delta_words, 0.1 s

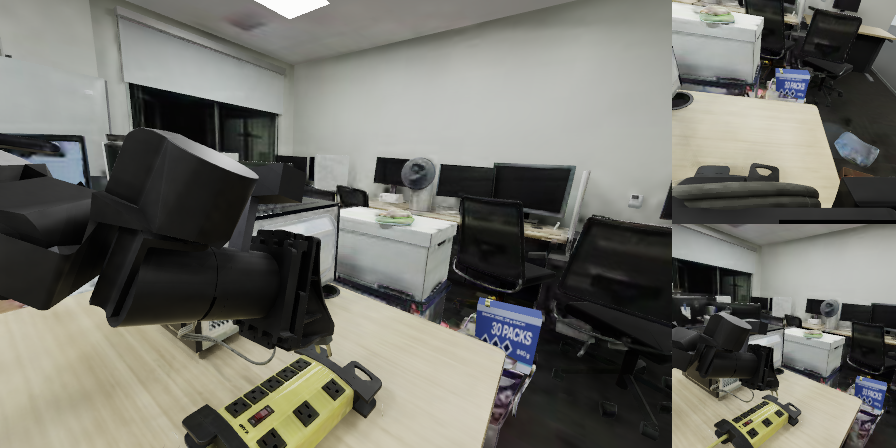R -10 183 281, 64 33 70, 76 -16 -62, 18. Camera 377, 1 22 97, 100 -6 0

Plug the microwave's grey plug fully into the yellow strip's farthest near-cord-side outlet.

R left 16 down 61 away 4 tipnear 2 cw 1 tipleft 13 close 18
